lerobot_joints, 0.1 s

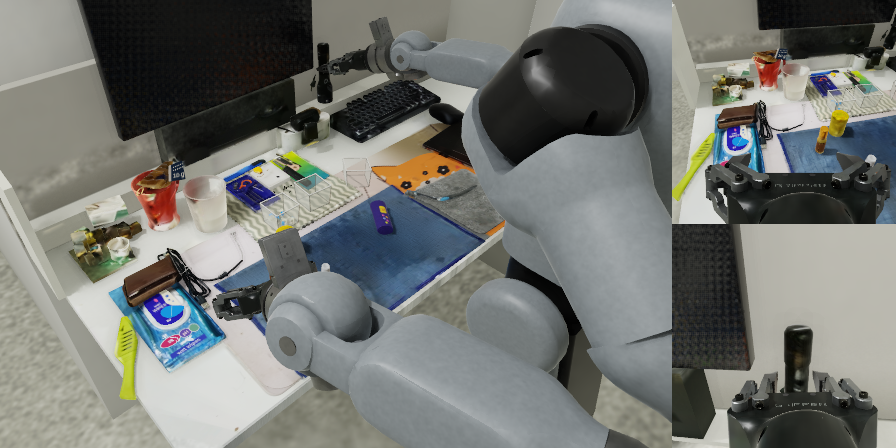R joints -23 65 -5 51 39 -17 2, 840 -299 161, 92 8 -37, 9 -100 1, 42. L joints 128 -72 -74 -136 -29 31 32, 300 333 188, 78 -24 -57, -27 -96 3, 102. Camera -167 614 750, 55 -53 -65, -69 -73 0
{"right_j1.pos": -22.7, "right_j2.pos": 65.4, "right_j3.pos": -4.7, "right_j4.pos": 51.5, "right_j5.pos": 38.9, "right_j6.pos": -16.8, "right_j7.pos": 1.5, "right_grip.pos": 41, "left_j1.pos": 128.3, "left_j2.pos": -71.9, "left_j3.pos": -73.7, "left_j4.pos": -136.0, "left_j5.pos": -28.7, "left_j6.pos": 30.7, "left_j7.pos": 31.7, "left_grip.pos": 100}

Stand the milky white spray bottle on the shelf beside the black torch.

{"right_j1.pos": -23.0, "right_j2.pos": 65.3, "right_j3.pos": -4.7, "right_j4.pos": 51.7, "right_j5.pos": 38.9, "right_j6.pos": -17.2, "right_j7.pos": 1.6, "right_grip.pos": 42, "left_j1.pos": 128.3, "left_j2.pos": -71.9, "left_j3.pos": -73.7, "left_j4.pos": -136.0, "left_j5.pos": -28.7, "left_j6.pos": 30.7, "left_j7.pos": 31.7, "left_grip.pos": 100}
